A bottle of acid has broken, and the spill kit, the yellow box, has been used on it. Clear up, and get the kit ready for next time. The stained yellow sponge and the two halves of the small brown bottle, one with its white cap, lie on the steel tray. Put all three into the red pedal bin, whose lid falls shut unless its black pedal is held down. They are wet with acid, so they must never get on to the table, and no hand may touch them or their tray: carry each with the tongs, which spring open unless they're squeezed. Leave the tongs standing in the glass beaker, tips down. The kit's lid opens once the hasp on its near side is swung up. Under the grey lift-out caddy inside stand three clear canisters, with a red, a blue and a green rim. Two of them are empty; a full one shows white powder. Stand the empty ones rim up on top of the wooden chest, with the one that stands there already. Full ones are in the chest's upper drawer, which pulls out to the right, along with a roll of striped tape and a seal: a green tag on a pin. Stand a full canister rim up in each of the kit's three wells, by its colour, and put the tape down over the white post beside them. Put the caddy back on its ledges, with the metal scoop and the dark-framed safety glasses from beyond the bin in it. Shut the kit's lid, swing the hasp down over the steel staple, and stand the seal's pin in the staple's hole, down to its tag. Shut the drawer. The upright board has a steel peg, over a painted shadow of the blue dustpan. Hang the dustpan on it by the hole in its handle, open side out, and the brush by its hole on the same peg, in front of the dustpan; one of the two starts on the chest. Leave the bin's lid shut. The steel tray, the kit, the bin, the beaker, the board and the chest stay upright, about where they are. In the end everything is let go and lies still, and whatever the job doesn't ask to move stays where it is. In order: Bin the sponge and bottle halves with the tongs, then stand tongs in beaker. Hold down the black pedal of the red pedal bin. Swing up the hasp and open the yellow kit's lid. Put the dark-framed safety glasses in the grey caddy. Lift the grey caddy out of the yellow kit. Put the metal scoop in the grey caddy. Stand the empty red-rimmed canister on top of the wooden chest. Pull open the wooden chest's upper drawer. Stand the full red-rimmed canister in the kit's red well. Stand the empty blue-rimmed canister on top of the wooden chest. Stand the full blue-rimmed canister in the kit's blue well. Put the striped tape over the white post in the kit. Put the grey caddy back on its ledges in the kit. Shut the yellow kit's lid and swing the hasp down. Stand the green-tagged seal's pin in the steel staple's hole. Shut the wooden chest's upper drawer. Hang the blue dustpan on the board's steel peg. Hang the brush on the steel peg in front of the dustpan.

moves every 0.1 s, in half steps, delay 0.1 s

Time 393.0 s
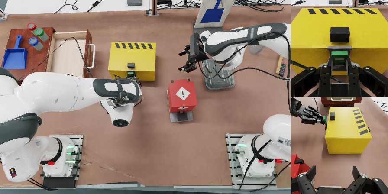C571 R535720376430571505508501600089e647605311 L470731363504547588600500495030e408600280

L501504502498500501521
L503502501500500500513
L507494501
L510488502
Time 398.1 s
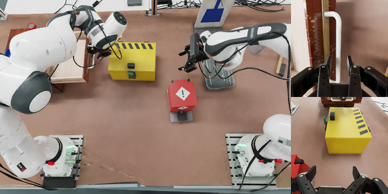C571 R535720376430571505508501600089e647605311 L416724391442581502581558503034e405607300

L486536494493500499500
L487532493493500499500
L490528494493500499500
L492526493493500499500
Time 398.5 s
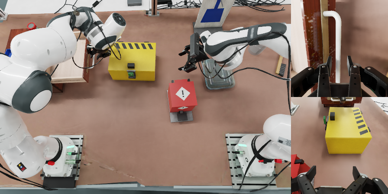C571 R535720376430571505508501600089e647605311 L414726391442581501581558504034e405607300

L495524494493500499500
L495524494493500499500
L495524494493500499500
L496522493
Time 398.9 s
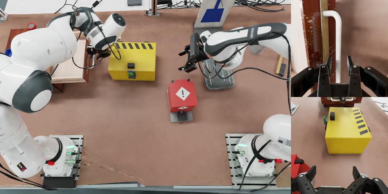C571 R535720376430571505508501600089e647605311 L414727390442581501581558503034e405608301

L498516496
L501508497
hold
L503496501
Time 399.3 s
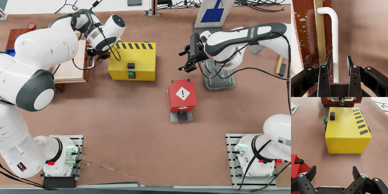C571 R535720376430571505508501600089e647605311 L413729390442582499581558502034e405609302

L503494501
L503494501
L503494501
L503494501
L503494501
L500496500
hold
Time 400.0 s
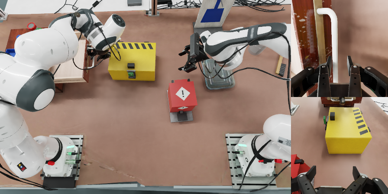C571 R535720376430571505508501600089e647605311 L414729390442582499582558502034e405609302

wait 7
L487496497
L476496497
L467496497
L459496494
L453498490
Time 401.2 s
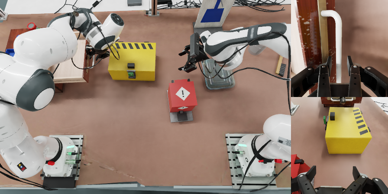C571 R535720376430571505508501600089e647605311 L411728391442582498582558502034e405608302

L448498490
L426498490501502502500
L407496489
L417496491
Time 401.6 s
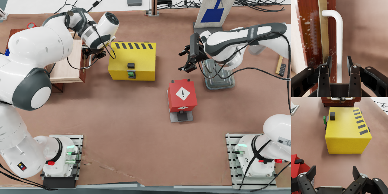C571 R535720376430571505508501600089e647605311 L404728390442582497582558502034e402607301

L410496490503504505500
L405496490503504505500
L410496490503506505500
L403496491503506505500
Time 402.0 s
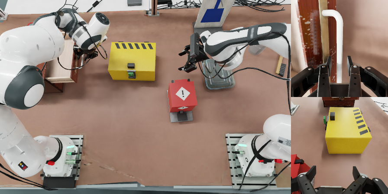C571 R535720376430571505508501600089e647605311 L392728390441581496581559503034e398604300

L399496491504506504500
L408496491504504504500
L411496491504504503500
L412496491502506504500
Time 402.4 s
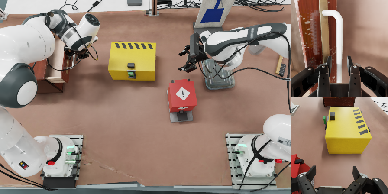C571 R535720376430571505508501600089e647605311 L379727390440580497580560503034e394602299

L419496491502506504500
L426496490502506504500
L437496491504506503500
L446496491504506503500
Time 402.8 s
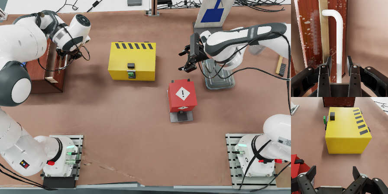C571 R535720376430571505508501600089e647605311 L369727390439579496579561503034e391601299

L453496492504506503500
L458496492
L459498494
L459498494
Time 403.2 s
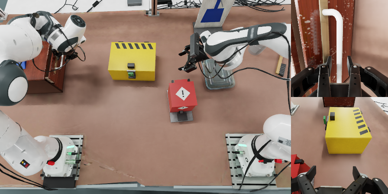C571 R535720376430571505508501600089e647605311 L364726389439579497579561503034e389600299

L459498494
L461498493
L465498493
L468498494
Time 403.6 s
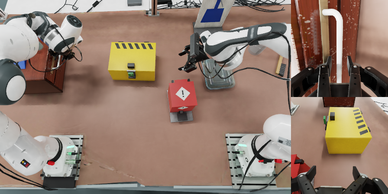C571 R535720376430571505508501600089e647605311 L359726389439579497579562503034e388600298

L477498494
L479498495
L479498495
L479498495
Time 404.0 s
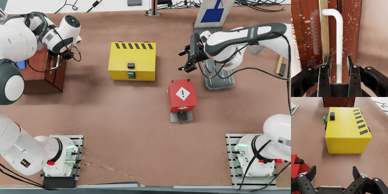C571 R535720376430571505508501600089e647605311 L359726389439579497579561503034e387600298

L479498495
L479498495
L504486494
L527472495
L549440495502500499500
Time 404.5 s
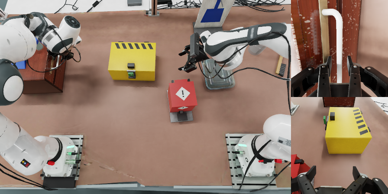C571 R535720376430571505508501600089e647605311 L359726389439579498579561502034e387599296

L568412497500502496500
L583380501502500490500
L590360501502500486500
L583358501500500482500
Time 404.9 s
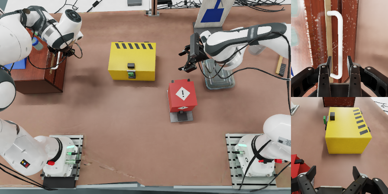C571 R535720376430571505508501600089e647605311 L368712389441581499581559502034e384596291

L574364501499500480500
L539386503500500478500
L508406507500500473500
L469438509499500471521
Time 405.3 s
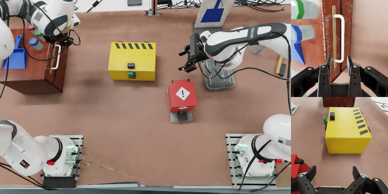C571 R535720376430571505508501600089e647605311 L374695390449586500586551502034e379592283

L438462511499500471521
L421476513499500471519
L449488515501500479505
L454492515503500479500
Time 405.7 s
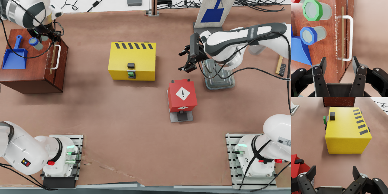C571 R535720376430571505508501600089e647605311 L363688391461592498592539501055e373591279

L455494518503502479500
L443492520503502474500
L449490519504502478500
L442486523504500478500
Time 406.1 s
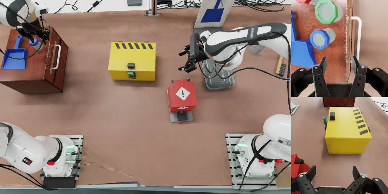C571 R535720376430571505508501600089e647605311 L351688392473596498596527501055e369590278

L441482525504502478500
L434482529503502476500
L446484530503500480500
L440490532504500482500
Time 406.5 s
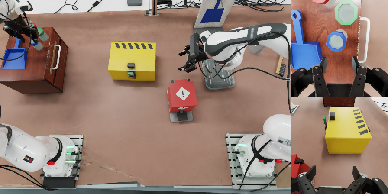C571 R535720376430571505508501600089e647605311 L340685392485599499599515500055e367590278

L435494535503500483500
L424498541501502484500
L413506542500500487500
L414510539497500490500
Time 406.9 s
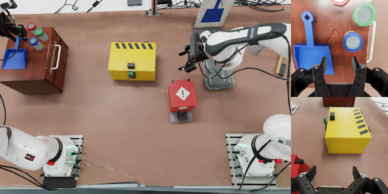C571 R535720376430571505508501600089e647605311 L331684393495600502600505500055e365591280

L439512535497500495500
L451514532
L463514530495500498500
L471512528
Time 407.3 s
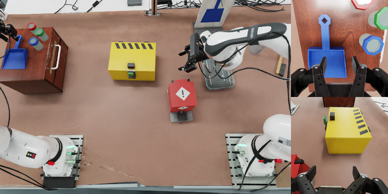C571 R535720376430571505508501600089e647605311 L319685395499600502600501500055e365593286

L472512525
L474512524
L478512522
L481510521
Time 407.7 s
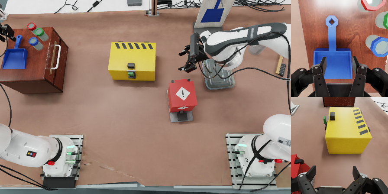C571 R535720376430571505508501600089e647605311 L314686395500600502600500500055e365594289

L484510522
L487510522
L488510522
L487510522
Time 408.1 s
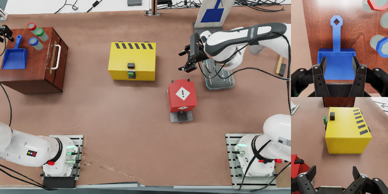C571 R535720376430571505508501600089e647605311 L312687395500600502600500500055e365594290

L490510521
L495508521
L499506521
L502506521
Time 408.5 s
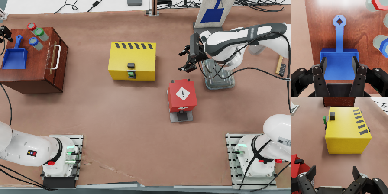C571 R535720376430571505508501600089e647605311 L310688395500600501600500500055e365595291

L502506521
L501506520
L500506513
L499504507
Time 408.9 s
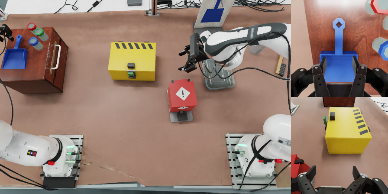C571 R535720376430571505508501600089e647605311 L311688397500600501600500500055e365596293

hold
L501496497
L500494496
L502494495
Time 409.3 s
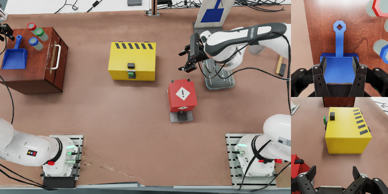C571 R535720376430571505508501600089e647605311 L310689398499600500600501500055e366597296

L503496496
L504498496
L507498496
L507498496
L507498496
L505498497
L505498497
L504498496
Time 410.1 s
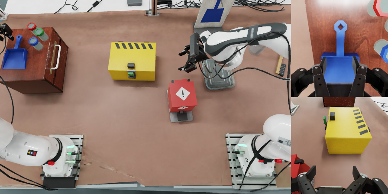C571 R535720376430571505508501600089e647605311 L310688398499600500600501500055e366596295

L504500496
L504502496
L504504496
L503504496
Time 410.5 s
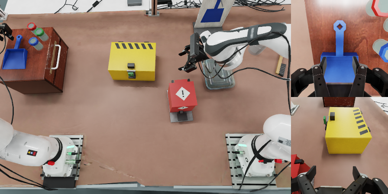C571 R535720376430571505508501600089e647605311 L311688398500600500600500500055e366596295

hold
hold
hold
hold
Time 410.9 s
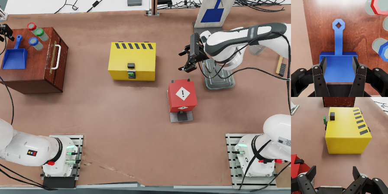C571 R535720376430571505508501600089e647605311 L311689398500600500600500500055e366596295

hold
L496518506
L497538508
L496552511
L496562511
L493562513
L488560513
